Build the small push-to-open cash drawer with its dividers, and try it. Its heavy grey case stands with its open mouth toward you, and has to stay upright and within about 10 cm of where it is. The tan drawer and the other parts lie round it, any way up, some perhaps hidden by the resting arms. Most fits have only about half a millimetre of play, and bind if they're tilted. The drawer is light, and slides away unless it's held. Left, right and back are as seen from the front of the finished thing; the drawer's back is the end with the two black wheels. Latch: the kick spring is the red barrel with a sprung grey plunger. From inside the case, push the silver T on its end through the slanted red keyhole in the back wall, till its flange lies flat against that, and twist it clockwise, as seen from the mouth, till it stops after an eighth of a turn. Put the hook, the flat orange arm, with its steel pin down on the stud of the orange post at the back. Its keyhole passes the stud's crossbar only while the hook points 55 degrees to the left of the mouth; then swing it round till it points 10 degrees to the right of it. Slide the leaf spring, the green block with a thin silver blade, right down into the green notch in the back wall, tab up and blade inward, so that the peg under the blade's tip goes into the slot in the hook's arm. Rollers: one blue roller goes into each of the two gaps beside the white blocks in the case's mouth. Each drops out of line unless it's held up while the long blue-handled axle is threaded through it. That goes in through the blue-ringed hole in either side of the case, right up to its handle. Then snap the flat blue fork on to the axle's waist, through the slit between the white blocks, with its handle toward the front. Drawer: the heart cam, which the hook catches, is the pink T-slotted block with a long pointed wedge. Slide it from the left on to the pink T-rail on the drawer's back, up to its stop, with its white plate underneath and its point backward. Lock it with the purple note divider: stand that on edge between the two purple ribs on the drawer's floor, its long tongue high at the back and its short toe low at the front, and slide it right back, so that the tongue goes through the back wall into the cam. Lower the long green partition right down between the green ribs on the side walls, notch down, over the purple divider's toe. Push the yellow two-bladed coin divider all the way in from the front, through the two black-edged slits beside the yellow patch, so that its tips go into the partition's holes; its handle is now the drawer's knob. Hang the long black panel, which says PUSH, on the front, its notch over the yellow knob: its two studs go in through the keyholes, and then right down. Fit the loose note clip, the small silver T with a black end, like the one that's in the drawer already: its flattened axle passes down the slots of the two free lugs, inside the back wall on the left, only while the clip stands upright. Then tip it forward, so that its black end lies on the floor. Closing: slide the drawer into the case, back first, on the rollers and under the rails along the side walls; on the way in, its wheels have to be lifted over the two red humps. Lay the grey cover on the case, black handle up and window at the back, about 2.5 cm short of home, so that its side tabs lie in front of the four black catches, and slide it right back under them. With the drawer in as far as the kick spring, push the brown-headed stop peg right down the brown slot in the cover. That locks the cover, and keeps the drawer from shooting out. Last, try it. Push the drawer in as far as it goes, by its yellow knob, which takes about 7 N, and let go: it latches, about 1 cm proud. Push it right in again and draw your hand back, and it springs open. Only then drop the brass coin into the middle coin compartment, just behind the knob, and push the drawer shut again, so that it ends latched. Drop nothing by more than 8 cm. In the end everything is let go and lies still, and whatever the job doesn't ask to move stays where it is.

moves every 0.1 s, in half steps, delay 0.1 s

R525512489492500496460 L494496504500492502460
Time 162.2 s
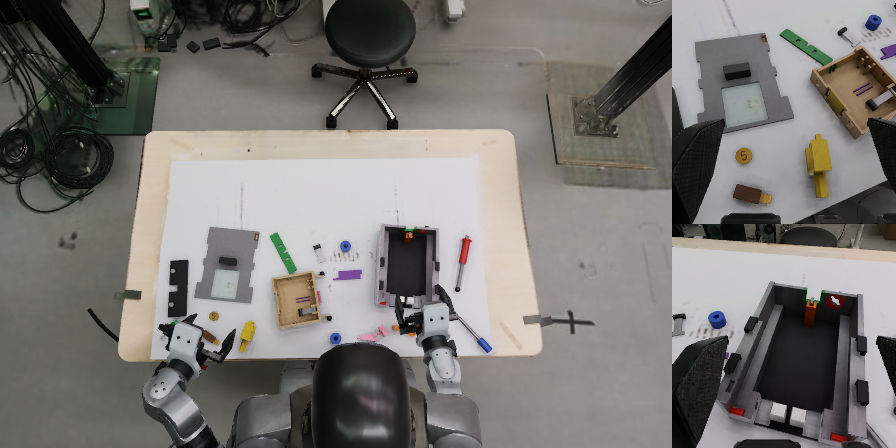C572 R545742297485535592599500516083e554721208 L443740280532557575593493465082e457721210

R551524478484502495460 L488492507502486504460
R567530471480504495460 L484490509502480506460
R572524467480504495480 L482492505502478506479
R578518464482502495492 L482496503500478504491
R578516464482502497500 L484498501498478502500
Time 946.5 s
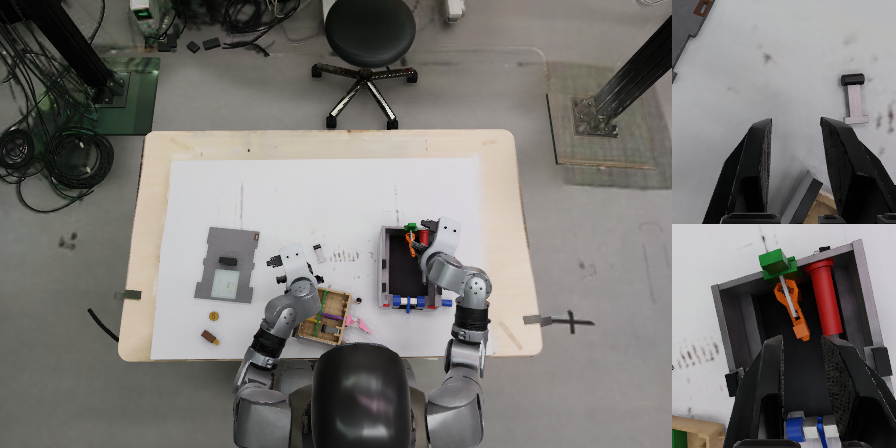C572 R550751321492586550594523476020e563723261 L482766316486580558596496529027e465730250

L529506517496496504500
L529502519498496504500
L535500520
L529500517500498502500
L523496517
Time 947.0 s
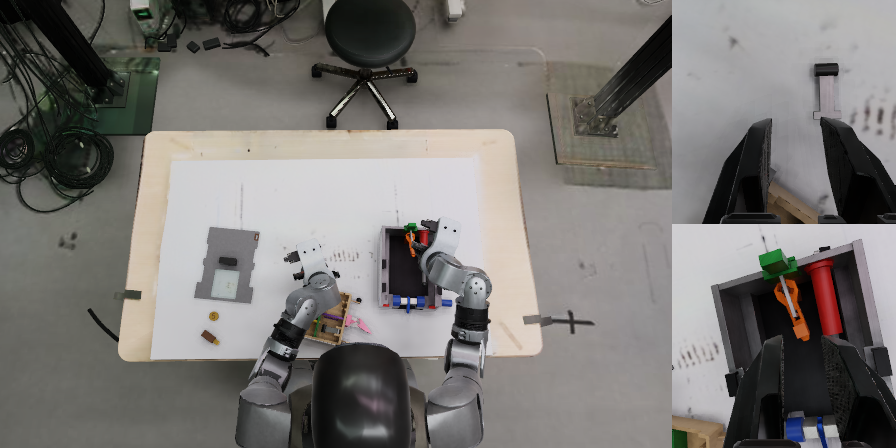C572 R550751321492586550594523476020e563723261 L489770317482583553594499533027e472730254

L521494517502500502500
L519492517
L519492515502500502500
L519492515
L519490515
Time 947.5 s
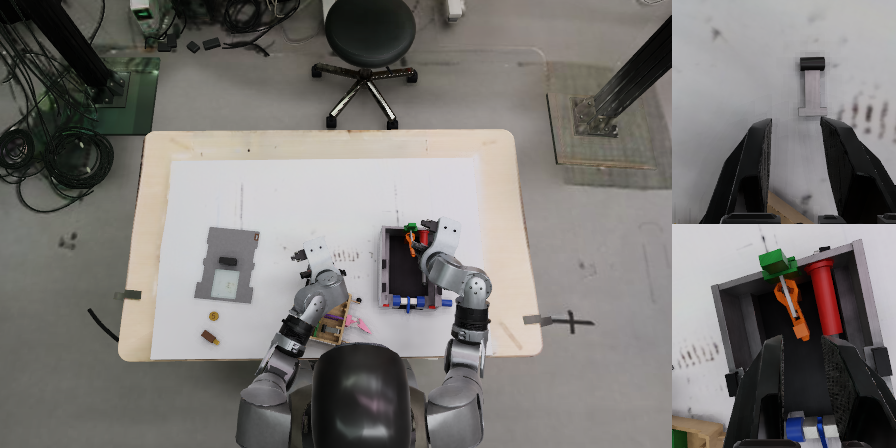C572 R550751321492586550594523476020e563723261 L492771318481584551594500535027e476730256

L517490517504500502500
L515486517
L511486516
L507486514
L507484514
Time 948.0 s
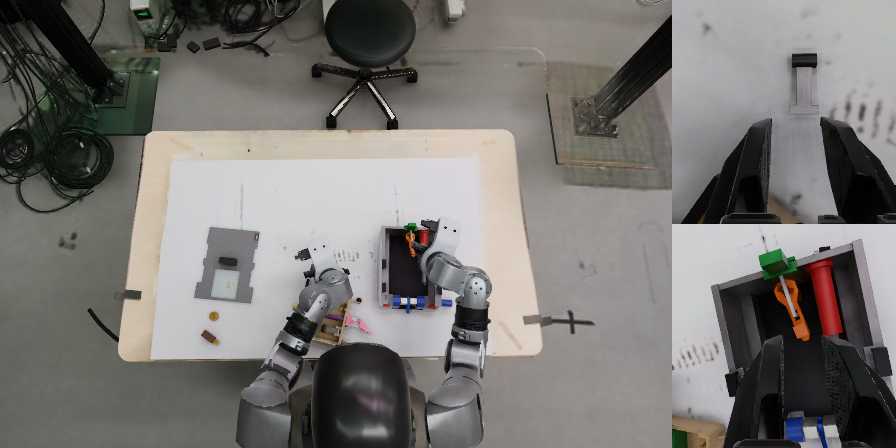C572 R550751321492586550594523476020e563723261 L493772318480584550593501536027e477729257

L507484514
L507484514
L509484514
L509484514
L506488510
L506490510
L506490510
L506490510
L506490510
L506490510
L504492506
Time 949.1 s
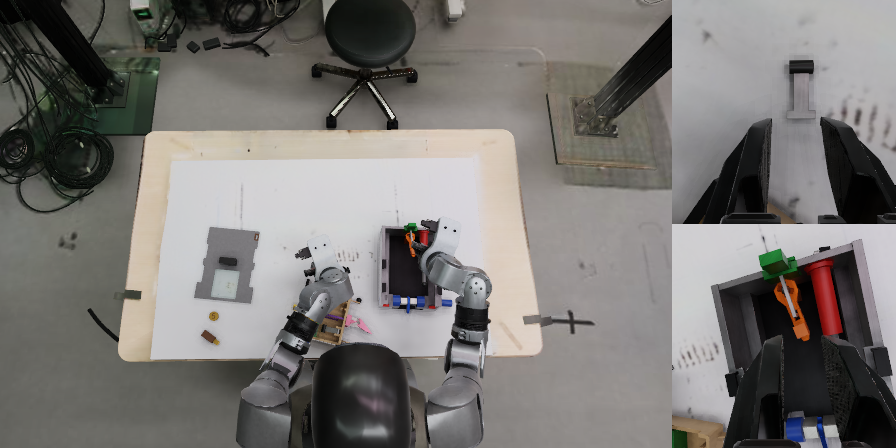C572 R550751321492586550594523476020e563723261 L494771319480583552593501536027e477729258

L504496504
L502498502
hold
L498512510
L497524518500498498500
L495524516
L495522514
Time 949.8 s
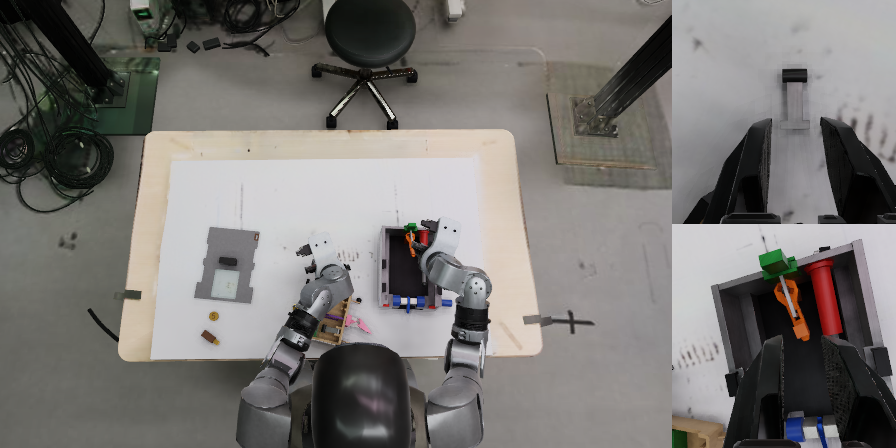C572 R550751321492586550594523476020e563723261 L494773321480583552593500535027e478728259

L495520514500496498500
L495518514
L494516510
L494512508
L496510508
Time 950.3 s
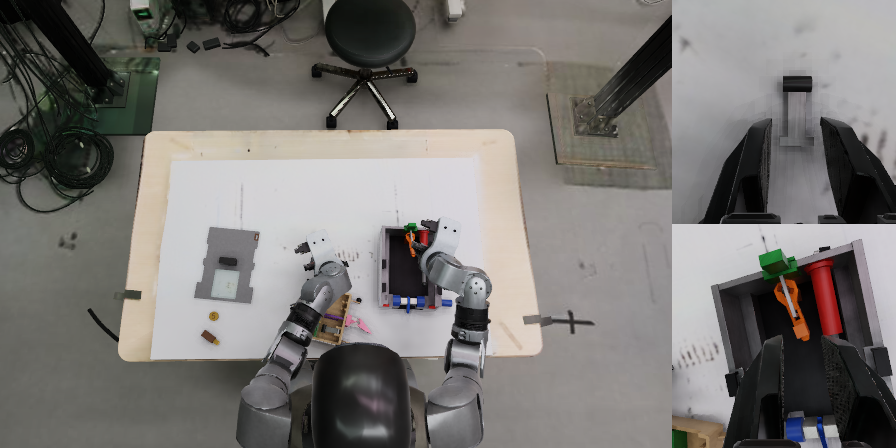C572 R550751321492586550594523476020e563723261 L493777324480583551593499537027e479727262

L496508508
L496508510
L496508510
L498508508
L498504504
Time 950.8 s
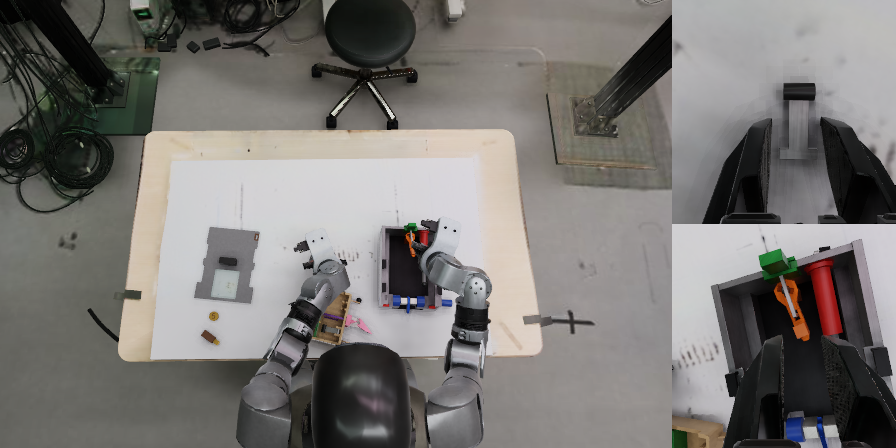C572 R550751321492586550594523476020e563723261 L492779325480583551593499537027e479726263

hold
L498498502
hold
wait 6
L500500502500500500473
L500500502500500500473
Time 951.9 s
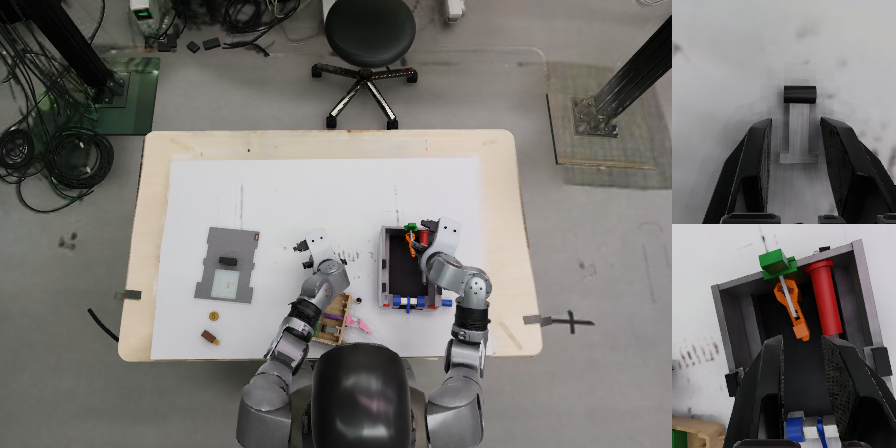C572 R550751321492586550594523476020e563723261 L492780326480583552593499537021e480726263

L500500500500500500486
L500500500500500500490
L500500500500500500490
L500500500500500500490
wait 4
R485488515506490510518 L500482498
R469478531515480521518 L498462498
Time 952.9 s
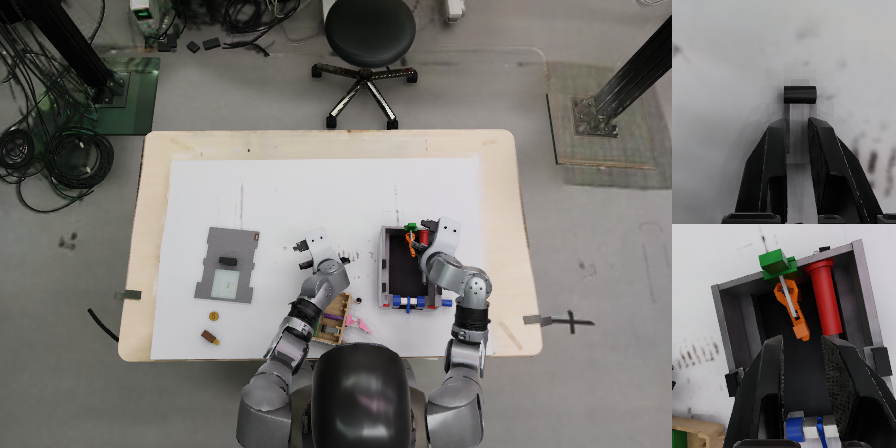C572 R549750321490586550594524477024e563722261 L492779326480583552593499537010e478726263

R462472534519474527510 L485448485506512490490
R459472530519472527500 L473446473511522481490
R461474520519470527500 L472442467517532475490
R461476514521470525500 L493438470519536469490
R460476506521468525500 L500446466519536469490
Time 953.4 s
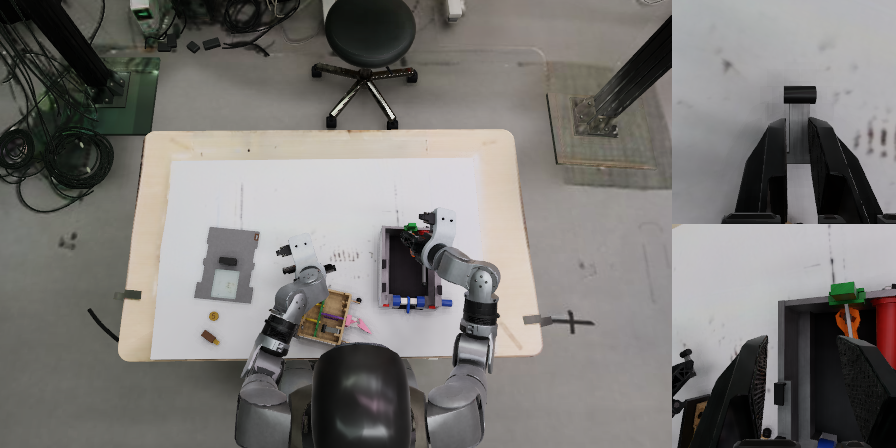C572 R541745327464574557590544500037e567719263 L486770321493581558596490526010e467729255

R464476502521470523500e528486491 L500450464517534469490
R464476496523468523500 L506454464517534469490
R463478490523468523500 L506454464517534469490
R461478484523466523500 L508458464519534469490
R467476482523466521500 L506458464519532469490
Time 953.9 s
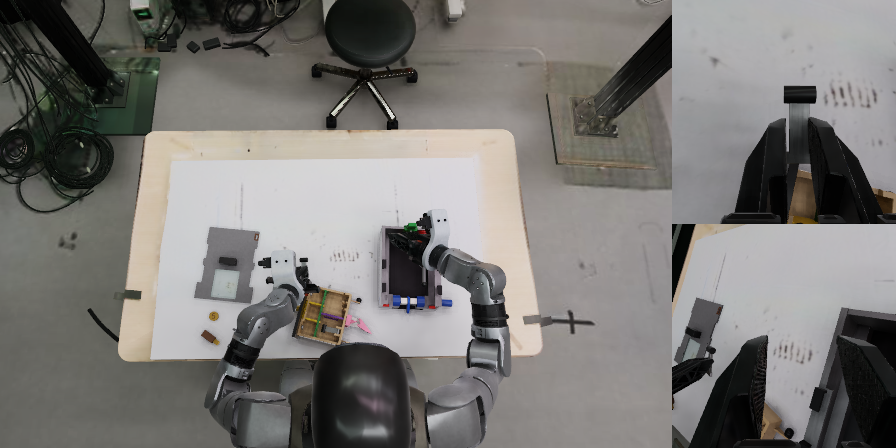C572 R533741325438556554577557528037e572717261 L485761312526572565595468497010e453727243

R467478476521466521500 L506458468519530469490
R471480471521466519500 L505458470519528471490
R470482465521466519500 L507460470519528471490
R474482461521464517500 L508462468519528473490
R474484457521464517500 L508462468521528473490
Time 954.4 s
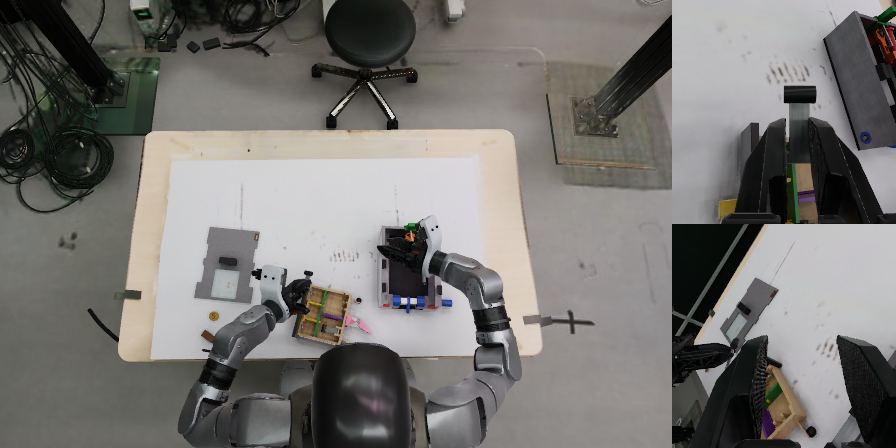C572 R526737318417538541556562555037e575716258 L488754303556555561581450470010e444721234

R476486453519462517500 L510464467521530473490
R479492447517462517500 L512466467519528475490
R483494443517462515500 L510472467519528477490
R485498437517462515500 L516476463517528475490
R487498433515462515500 L520478461517530475490
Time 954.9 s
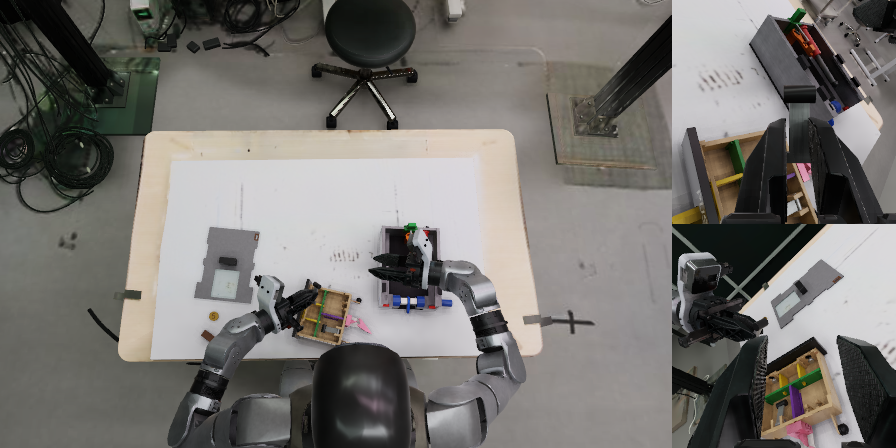C572 R520735306404523517528560575037e576716256 L494746295580533551559441445010e442719230

R490502426513462515500 L522480461515528475490
R492504422513462513500 L526482461515528475490
R498504450508476508500 L515490475509518484490
R498504452508478508500 L517492479509516488490
R500504452506478508500 L521492479509514488490
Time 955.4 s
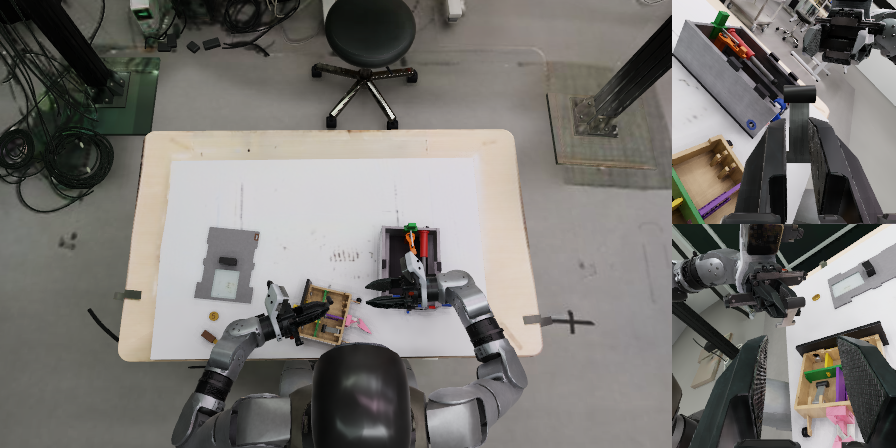C572 R518736290401512493501555583037e576717253 L500742288593513535535440428010e443720229

R500506448506476508500 L523492479509514486490
R498504464506484506500 L515496485506510490490
R499502482504492504500 L513500487504508492490
R500500494e508492504 L515500487504508492490
Re508490506 L516500489504508492490
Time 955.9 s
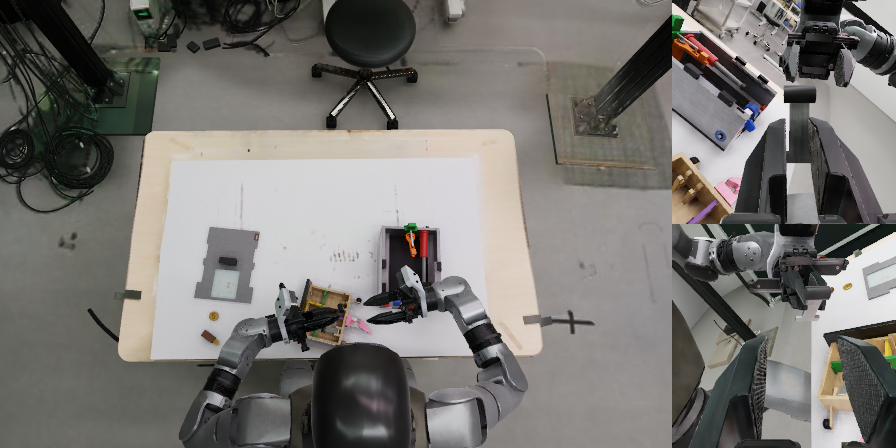C572 R517737282402509480488553584037e577718251 L506740284597503525522442421010e446722230

R500496502 L512502491502506494490
R500496506 L508502492502504494490
R502496508 L508502494
R502496508 L506500496502502496490
R502496508 L506500496502502496490
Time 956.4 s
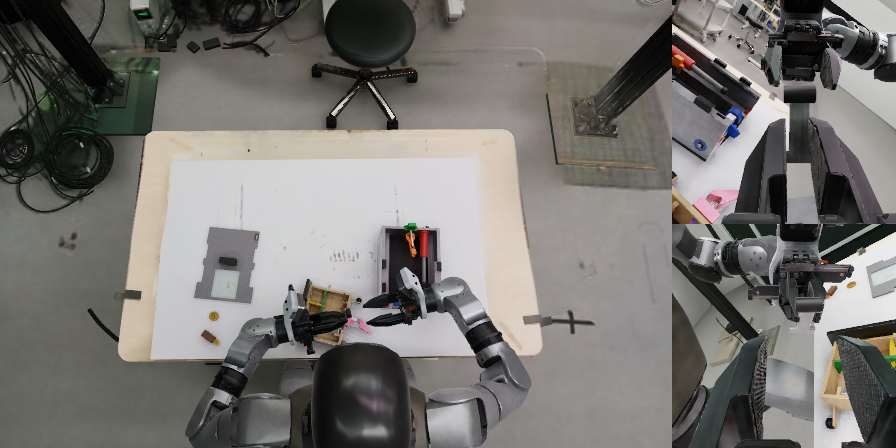C572 R517737281403509479487553584037e578717252 L510740281598498519515444419010e448724231

R502496508 L506500496502504494490
R502496508 L502502496
R502496506e506490506
R502496506e506490506 L496502500
R500496506 L496502500
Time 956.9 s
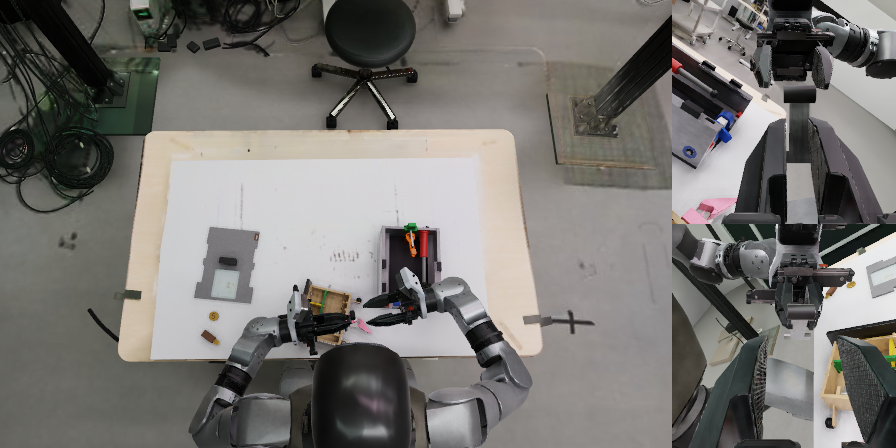C572 R517737281403509479487553584037e578716252 L511739280599495516511445417010e449725232

R498496508 L496502502
R500496508 L494502502
R502496508 L494502502
R500494508 L494502502
R500496508 L494502502
R502496508 L494500502
R502496506 L494500502
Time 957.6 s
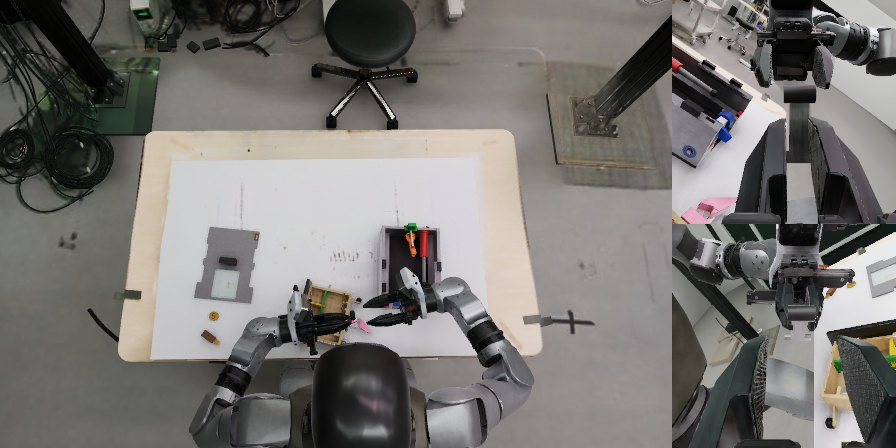C572 R517737281403509479487553584037e578716252 L511740280599495516511445417010e449725232

R500496508 L496500500
R500496508
R502496508
R500496506
R500494506
R500494506
R500494506
R502496506
R502496506
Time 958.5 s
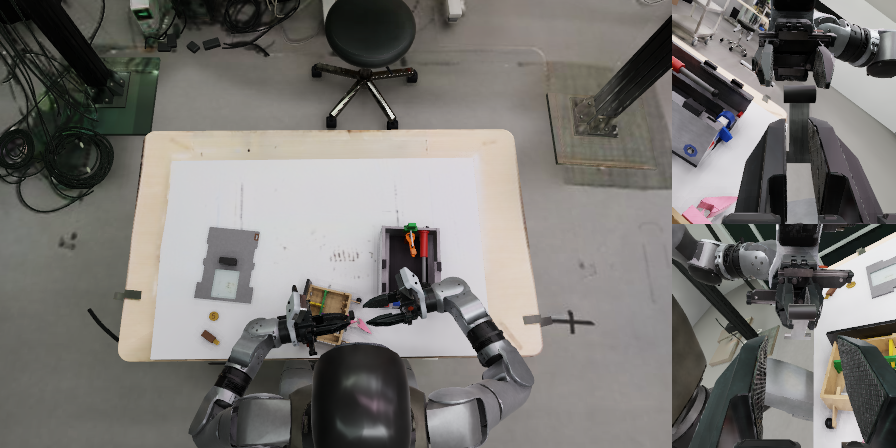C572 R517737281403509479487553584037e578716252 L511740280598495517511444418010e449725232

R488496505
R476496505
R478496503
R476498501500502500500
R478498501
R476498499
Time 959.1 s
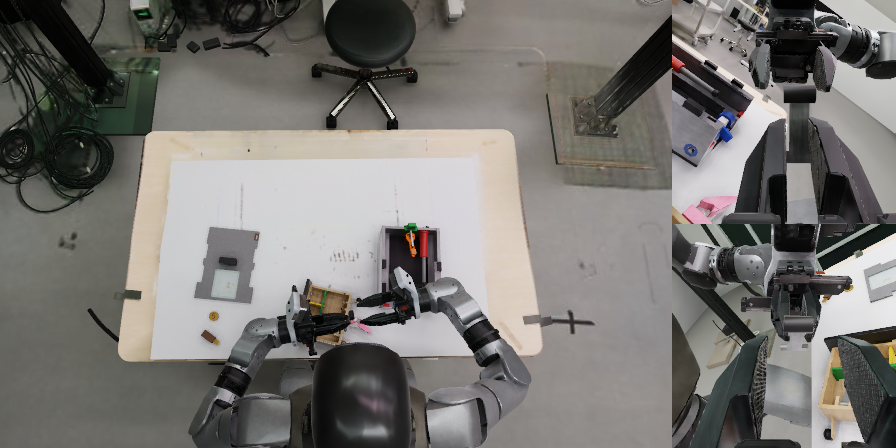C572 R513737282402510481488552584037e577716253 L511740280598495517511444418010e449725232

R478498499
R480498499500502502500
R484498501
R484498501
R484500499
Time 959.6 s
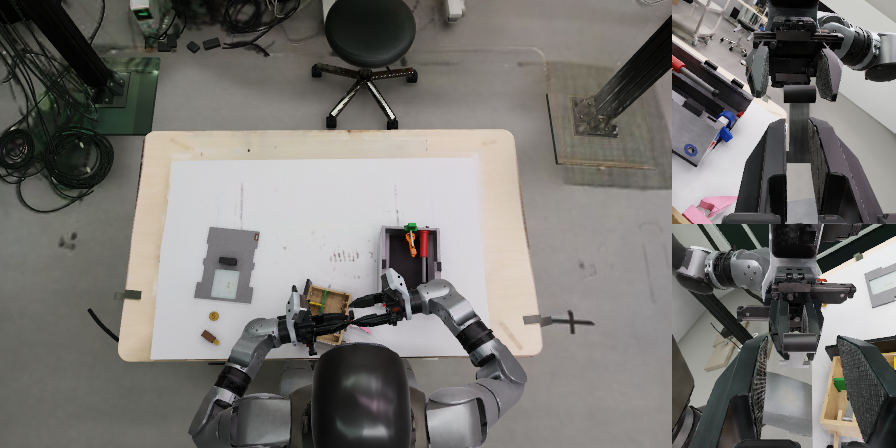C572 R509737281402509482489553584037e576718253 L511740280598495517511444418010e449725232

R488498499
R494498500
hold
hold
hold
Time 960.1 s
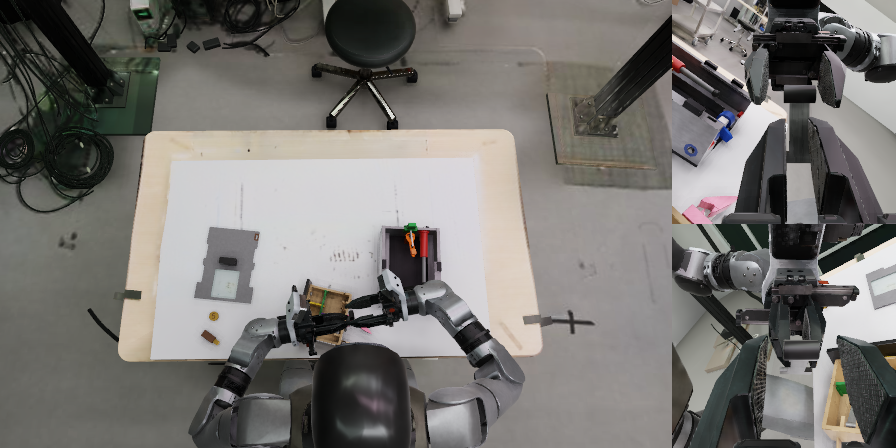C572 R508737281402509482489553584037e576718253 L511740280598495517511444418010e449725232

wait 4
R500500502500500500462
R500500502500500500462
R500500502500500500477
R500500500500502500483
R500500500500502500483
